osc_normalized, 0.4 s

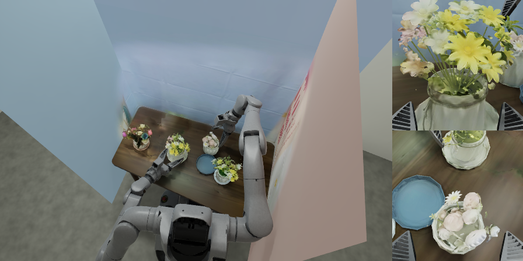R 572 -87 149, -14 35 -93, 92 39 0, 119. L 472 164 52, 84 -45 -31, -48 -88 1, 112. Camera -145 -8 1384, 52 4 -85, 11 -99 2

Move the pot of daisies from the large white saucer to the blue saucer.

[0.000, 0.000, 0.000, 0.000, 0.000, 0.000, -0.97, 0.096, -0.053, -0.018, 0.001, -0.006, -0.002, -0.78]
